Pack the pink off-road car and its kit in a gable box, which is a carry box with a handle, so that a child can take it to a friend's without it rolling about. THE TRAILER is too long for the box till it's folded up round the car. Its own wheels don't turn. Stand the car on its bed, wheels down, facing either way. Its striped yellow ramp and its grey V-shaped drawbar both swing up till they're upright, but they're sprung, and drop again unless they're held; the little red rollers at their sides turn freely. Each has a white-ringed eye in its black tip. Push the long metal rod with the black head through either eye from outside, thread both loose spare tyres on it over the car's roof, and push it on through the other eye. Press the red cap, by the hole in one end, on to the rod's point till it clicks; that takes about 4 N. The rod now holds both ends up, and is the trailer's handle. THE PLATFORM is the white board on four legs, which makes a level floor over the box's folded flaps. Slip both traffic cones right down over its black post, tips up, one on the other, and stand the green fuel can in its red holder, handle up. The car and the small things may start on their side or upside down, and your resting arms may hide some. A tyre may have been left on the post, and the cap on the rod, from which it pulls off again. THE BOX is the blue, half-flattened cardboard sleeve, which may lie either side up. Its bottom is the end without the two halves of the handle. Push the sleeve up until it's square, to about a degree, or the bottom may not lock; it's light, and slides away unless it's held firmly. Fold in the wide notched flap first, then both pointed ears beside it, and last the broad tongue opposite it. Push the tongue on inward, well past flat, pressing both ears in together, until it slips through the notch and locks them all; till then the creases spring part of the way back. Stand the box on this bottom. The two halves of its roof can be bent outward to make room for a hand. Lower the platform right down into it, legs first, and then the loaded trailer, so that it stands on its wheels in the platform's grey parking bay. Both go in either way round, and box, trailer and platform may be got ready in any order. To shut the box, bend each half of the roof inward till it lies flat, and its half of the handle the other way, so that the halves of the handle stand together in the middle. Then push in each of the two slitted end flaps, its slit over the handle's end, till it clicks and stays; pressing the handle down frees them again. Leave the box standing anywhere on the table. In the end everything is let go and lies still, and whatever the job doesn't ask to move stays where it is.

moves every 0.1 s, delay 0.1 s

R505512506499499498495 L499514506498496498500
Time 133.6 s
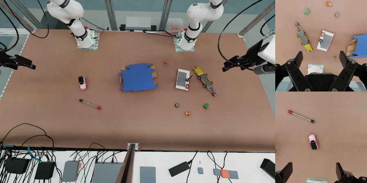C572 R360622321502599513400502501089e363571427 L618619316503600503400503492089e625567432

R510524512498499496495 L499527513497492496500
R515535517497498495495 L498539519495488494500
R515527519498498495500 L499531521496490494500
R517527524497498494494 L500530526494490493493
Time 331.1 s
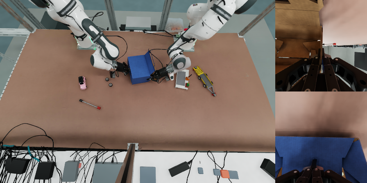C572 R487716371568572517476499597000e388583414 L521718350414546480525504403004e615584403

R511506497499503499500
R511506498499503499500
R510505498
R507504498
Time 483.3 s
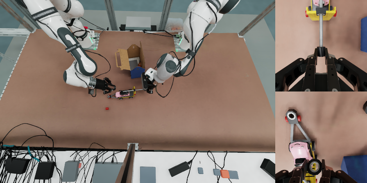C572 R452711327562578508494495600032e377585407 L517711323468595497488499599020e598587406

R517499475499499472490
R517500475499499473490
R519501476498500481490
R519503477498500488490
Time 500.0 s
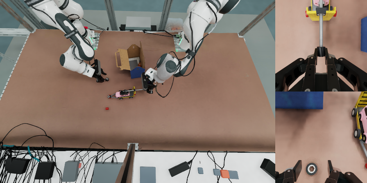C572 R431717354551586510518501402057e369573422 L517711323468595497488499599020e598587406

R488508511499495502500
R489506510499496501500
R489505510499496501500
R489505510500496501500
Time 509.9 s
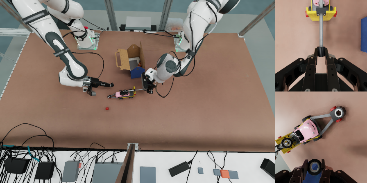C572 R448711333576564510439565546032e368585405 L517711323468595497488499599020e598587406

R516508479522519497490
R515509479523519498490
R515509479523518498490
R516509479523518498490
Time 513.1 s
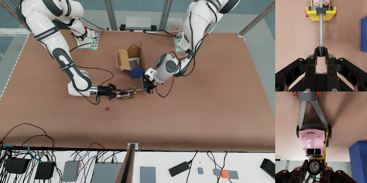C572 R465711318586550509490500600032e374600394 L517711323468595497488499599020e598587406

R498497502
R498497503
R498497504
R498497504
R498498504
R498498504
R498498504
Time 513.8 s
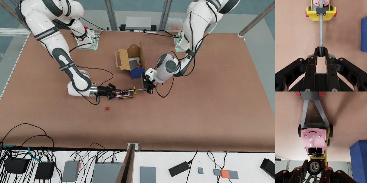C572 R465711317586550508491500600032e374599394 L517711323468595497488499599020e598587406

R498499504
R498499504
R499500503
hold
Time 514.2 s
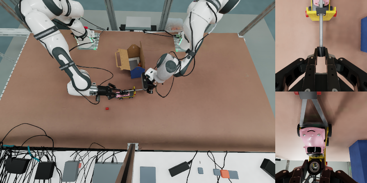C572 R465711318586550509490500600032e374599394 L517711323468595497488499599020e598587406

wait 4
R501500498
R502500497
R503500497
R505500497
R506500498
R507500498
R508500498
R510500498
R511500498
R512500498
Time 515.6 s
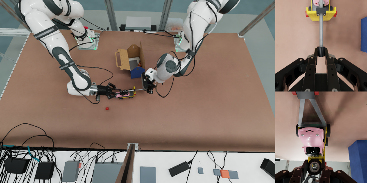C572 R465711319586550509490499600032e374599395 L517711323468595497488499599020e598587406

R513501498
R513501497
R514501496
R514501496
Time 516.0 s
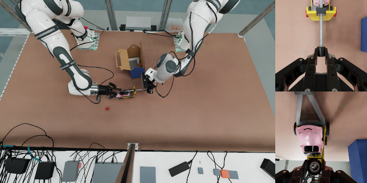C572 R467710320586550509490499599032e374599395 L517711323468595497488499599020e598587406

R512501495
R511501494
R509502494
R508501493
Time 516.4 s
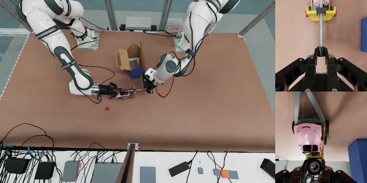C572 R468710320586550509490499599032e375599395 L517711323468595497488499599020e598587406

R508501493
R508501494
R508502494
R507502496
R505503497
R503503498
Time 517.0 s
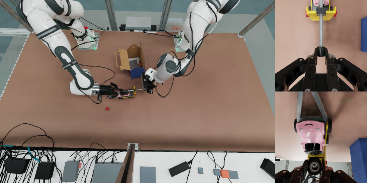C572 R469710319586551508490500600032e375599395 L517711323468595497488499599020e598587406

R501503498
R499502498
hold
hold
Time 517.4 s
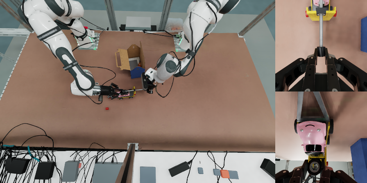C572 R470711318586550509490500600032e376600394 L517711323468595497488499599020e598587406

R498499501
R498499501
R498499501
R498499501
R498499501
R498499501
R499499501
R499499502
R499499502
R499499502
R504499503
R508499503
R512499503
R515500503
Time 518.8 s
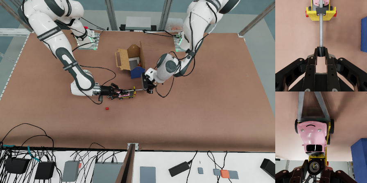C572 R471711318586550509490500600032e376600394 L517711323468595497488499599020e598587406

R512501502
R509502500
R507502499
R506502498
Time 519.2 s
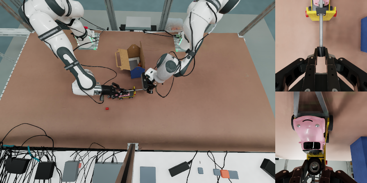C572 R473710319586550509489500599032e376600394 L517711323468595497488499599020e598587406

R505502498
R505502498
R504502498
R502501498
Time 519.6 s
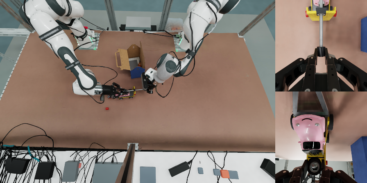C572 R474710319586550509490500599032e377600394 L517711323468595497488499599020e598587406

R500501498
R499501498
R499502498
R499502499500500500521
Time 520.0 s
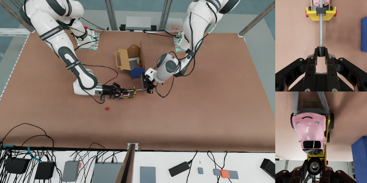C572 R474710319586550509490500600032e377600394 L517711323468595497488499599020e598587406

R499502499500500500521
R499501499500500500521
R499500500500500500516
hold
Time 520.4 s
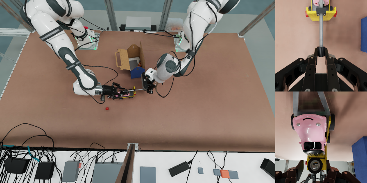C572 R474711319586550508490500600051e377601394 L517711323468595497488499599020e598587406

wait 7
R495487500
R491474500
R479459499
R468447500
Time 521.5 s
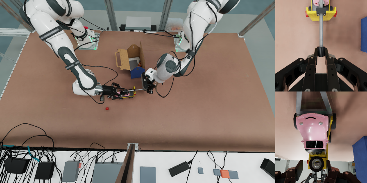C572 R474709317586550508491500600052e377599395 L517711323468595497488499599020e598587406

R460459503500498507500
R456478508499497515500
R458501513499496522500
R462515514499496525500
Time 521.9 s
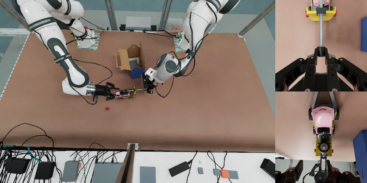C572 R464698313583555506492501600052e375593399 L517711323468595497488499599020e598587406

R464524511498497528500
R465527508497498529500
R465526507496498528505
R464524506496498528505
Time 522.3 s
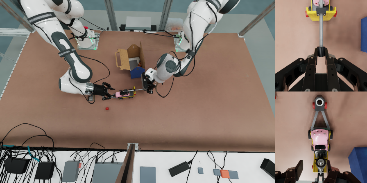C572 R455704314567574507490500599052e378590403 L517711323468595497488499599020e598587406

R464522505497497528507
R465519505497497527500
R474513505497498520500
R480511504497499514500
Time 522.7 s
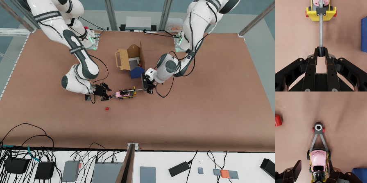C572 R447712314546588506488500599059e383589404 L517711323468595497488499599020e598587406

R483512504498499509500
R482513505499498508500
R483514504499498507500
R485514503499498507500
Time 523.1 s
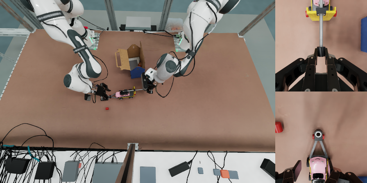C572 R444714314540591504488500599059e385589405 L517711323468595497488499599020e598587406

R487515503499499507500
R489516503499499506500
R489516503499498506500
R490514503499498506500
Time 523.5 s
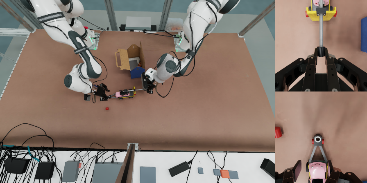C572 R442716314538592504489500599059e385590404 L517711323468595497488499599020e598587406

R490511502499498505500
R492508502499498505500
R492506502499498505500
R492505502499498504500
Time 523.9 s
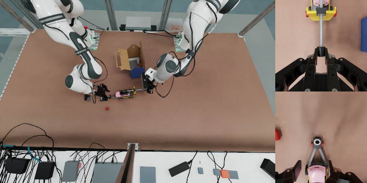C572 R442718314537593504488500599059e385591404 L517711323468595497488499599020e598587406

R493505502499499504500
R494505502500499503500
R496504503
R498502502
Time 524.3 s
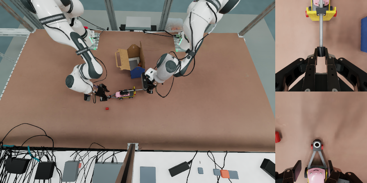C572 R440719314534594504487500599059e386591404 L517711323468595497488499599020e598587406

hold
hold
hold
R501513500
R502527500500501500500
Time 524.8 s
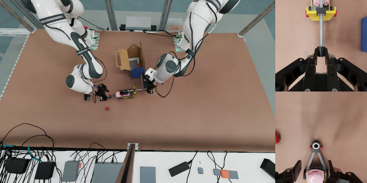C572 R440720314534594504487500599059e386591404 L517711323468595497488499599020e598587406

R502534500
R503535500
R505527499
R506517497
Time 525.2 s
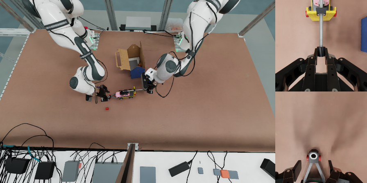C572 R438729315531595504488500599059e387594401 L517711323468595497488499599020e598587406

R508507495499499497492
R509500494499499496492
R510497494499499496492
R510497495499499496500
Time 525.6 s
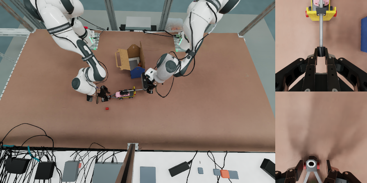C572 R438733315530595504489499599051e388596400 L517711323468595497488499599020e598587406

R509498496499499496500
R509498496500499496500
R508498496500499496500
R506499497500499497500
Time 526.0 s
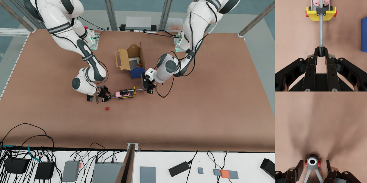C572 R439732315531595504488500599051e388596400 L517711323468595497488499599020e598587406

R503500498
hold
R499501500501500499492
R499500501501500499492
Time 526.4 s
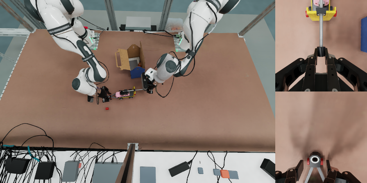C572 R440732314533594503488501599051e388597399 L517711323468595497488499599020e598587406

R500499502501500500492
R500499502
R501499502
R500499502
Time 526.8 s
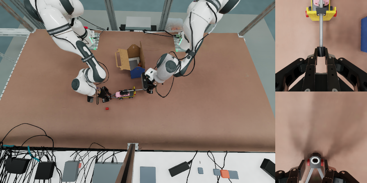C572 R440732314534594503488501599043e387597399 L517711323468595497488499599020e598587406

hold
hold
hold
hold
R499499501500500500460
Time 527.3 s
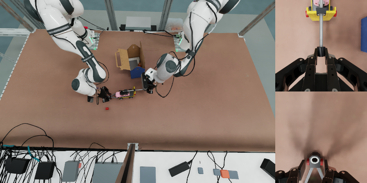C572 R440732314534594504487500599043e387597399 L517711323468595497488499599020e598587406

R499499501500500500460
R499499501500500500460
R499499500500500500468
R499499501500500500468
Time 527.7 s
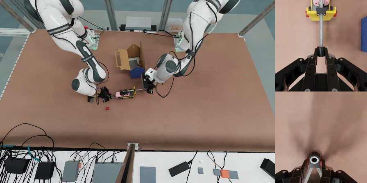C572 R440732314534594504487500599033e387597399 L517711323468595497488499599020e598587406

R499499501500500500468
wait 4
R500491501500500497490
R501482501501500493490
R503475501501500490490
R506469502501500489490
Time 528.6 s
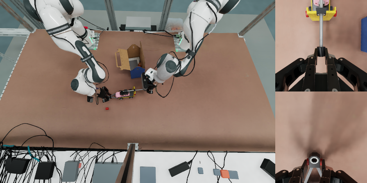C572 R440731314536593505487500599033e387597399 L517711323468595497488499599020e598587406

R510468503501501490490
R514469504501501492490
R518472505500501493490
R522475506500501494490
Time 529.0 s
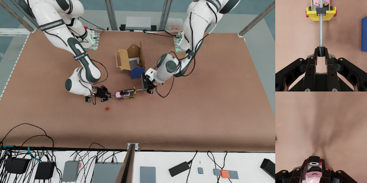C572 R442723314544590506487500599033e383594400 L517711323468595497488499599020e598587406

R523480506500501495490
R521485506501501495490
R517490506501501496490
R516493506501501497490
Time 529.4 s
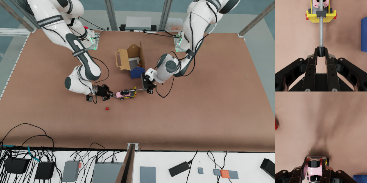C572 R447717314548588506487501599033e383591402 L517711323468595497488499599020e598587406

R515495506501501497490
R515495506501501497490
R516496505501501497490
R516496505501501497490
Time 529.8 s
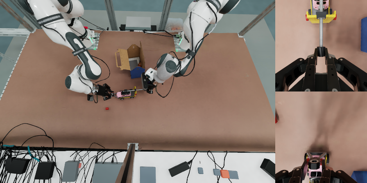C572 R450715315549587506487501599033e383591403 L516711323468595497488499599020e598587406

R516497505501501497490
R514498505501501498490
R511500504
R509501504
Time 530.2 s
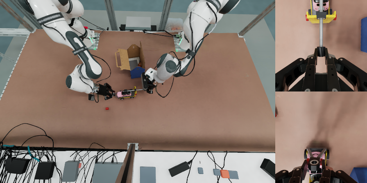C572 R453713315551586506487501599033e383591403 L516711323468595497488499599020e598587406

R507502503
R507502503
R507502503
R506502503
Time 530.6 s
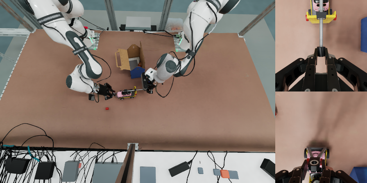C572 R453713315551586506487501599033e383591403 L516711323468595497488499599020e598587406

R504503503
R502504502
R500504501
R499504501
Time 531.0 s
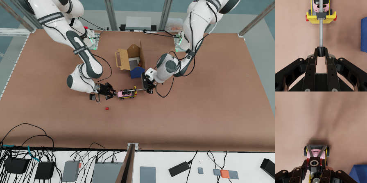C572 R455712316552585506487501599033e383591403 L516711323468595497488499599020e598587406

R499504501
R499504500
R499504500
R499504500
R499504500
R499504500
R499504500
R499504500
R499504500
R499504500
R499504500
R499504500
R499504500
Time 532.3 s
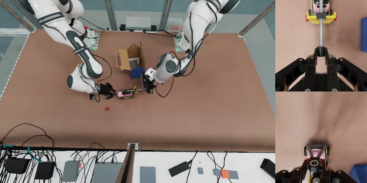C572 R455712316552585506487500599033e383591403 L516711323468595497488499599020e598587406

R499504500
R499504500
R499504500
R499504500
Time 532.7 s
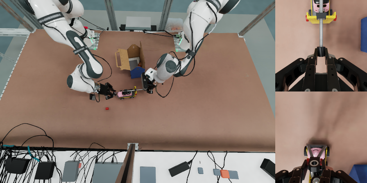C572 R455712316552585506488500599033e383591403 L516711323468595497488499599020e598587406

R499504501
R499504500 L496500500
R499504501 L493500500500499499490
R499504501 L489500500500498499490
R499504501 L486500500
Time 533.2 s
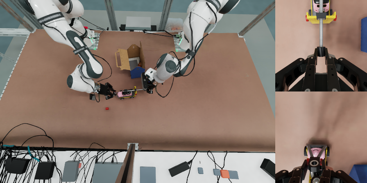C572 R455712316552585506488500599033e383591403 L516711323468595497488499599020e598587406

R499504501 L482500499
R499504500 L479501498
R499504500 L477501497
R499504500 L478501497
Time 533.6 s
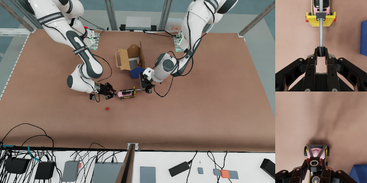C572 R455713316552585506488500599033e383591403 L513711323469595496487500599020e596588407

R499504500 L479501497
R499504500 L484501497
R499504500 L485501497
R499504500 L486501497
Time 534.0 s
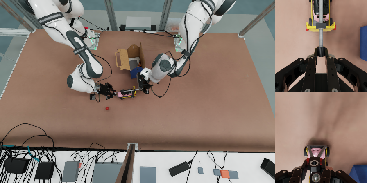C572 R455713316552585506488500599033e383591403 L509711323469595496487500599020e594590406

R499504500 L485501497
R499504500 L485501497
R499504500 L487501497
R499504500 L490501498
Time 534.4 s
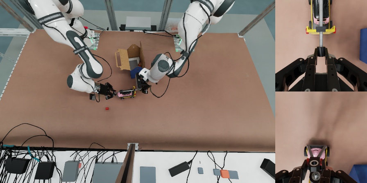C572 R455713316552585506488500599033e383591403 L507711322469595496487500599020e593591406

R499504500 L492501498
R499504500 L494501498
R499504500 L494501498
R499504500 L494501498
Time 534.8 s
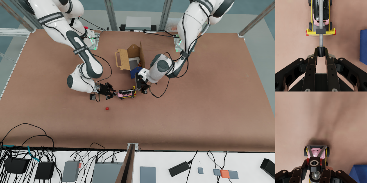C572 R455713316552585506488500599033e383591403 L506711322469595496487500599020e593591405

R499504500 L494501498
R499504500 L495501498
R499504500 L497501499
R499504500
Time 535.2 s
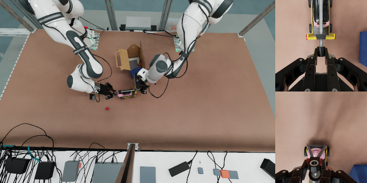C572 R455713316552585506488500599033e383591403 L504711322469595496487499599020e592592405

R499504500
R499504500 L502500499
R499504500 L502500499
R499504500 L502500499
R499504500 L502500499
R499504500 L502500499
R499504500 L502500499
R499504500 L502500499
R499504500
R499504500
R499504500
R499504500
R499504500
R499504500
R499504500
R499504500
R504503501
R508502501500500499490
R508502501
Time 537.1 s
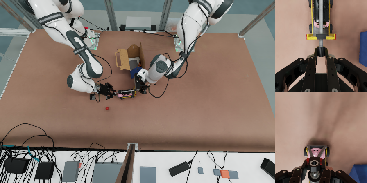C572 R455713316552585506488500599033e383590403 L505711322469595497486499599020e592592405

R509502501
R508502501
R509502501
R510502501500499499490
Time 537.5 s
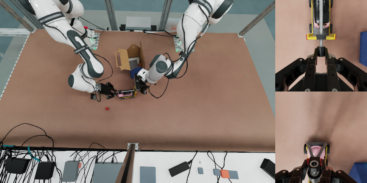C572 R457712317553585506489500599033e384590403 L505711322469595497486499599020e592592405

R511502501
R511501501
R509502500
R507502500
